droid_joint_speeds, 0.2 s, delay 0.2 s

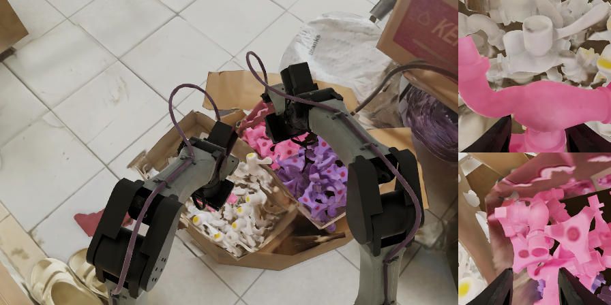R joints 14 125 95 -41 -10 -6, 469 -82 420, 26 24 -93, 38 -92 -13, 33. L joints -25 113 70 -47 0 5, 311 83 382, 0 -1 -100, -51 -86 1, 39. Camera 10 50 1299, 42 -2 -91, -2 -100 1

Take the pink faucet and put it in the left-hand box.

[0.00, 0.00, 0.00, -0.01, 0.00, 0.00, 0.62, 0.00, 0.00, 0.00, 0.00, 0.00, 0.00, 1.00]
